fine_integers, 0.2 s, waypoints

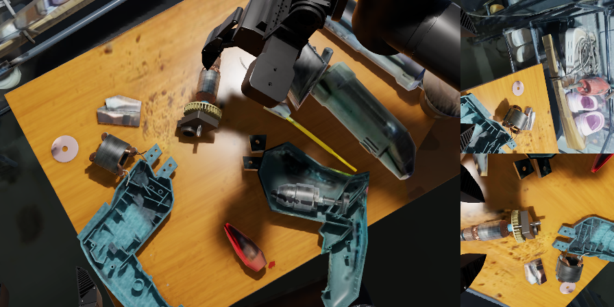R 434 -102 108, 0 44 -90, 67 67 32, 60. L 262 229 140, 80 -13 -58, -16 -99 0, 94. Camera 177 -2 1037, 16 -6 -99, -36 -93 0
43384,-10235,10793,-10360,-27221,-6204,5993,26175,22878,13987,27266,-2192,14001,9440

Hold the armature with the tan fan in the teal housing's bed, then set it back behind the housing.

43676,-9451,10175,-9440,-27693,-5666,5884,26175,22878,13987,27266,-2193,14001,9440
